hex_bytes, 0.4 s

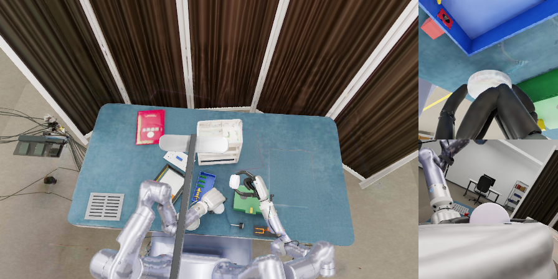R 130 1082 340, -99 -10 8, 12 -44 89, 58, tips -17 90 124, -32 134 145, -31 74 86, -43 74 67, -58 71 57. L 53 1272 277, 34 87 -36, 72 1 70, 58, tips 24 88 127, 45 133 145, 34 77 77, 47 83 63, 62 81 51. Camera 1320, 1 89 45, 100 -1 0

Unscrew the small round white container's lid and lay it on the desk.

800800800800800800DAD80080080080080080080080080080080080080080080082980B86B84690D8C9DA6800800800800800800800800800800800800800800800
